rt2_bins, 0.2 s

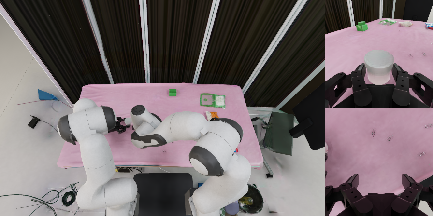R 359 127 130, 0 0 -100, -55 -83 0, 85. L 499 258 56, 44 -83 -34, -88 -47 0, 50. Camera -104 24 1199, 54 -2 -84, -1 -100 2

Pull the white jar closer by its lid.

0 128 128 128 128 128 128 0 119 120 130 128 128 125 226
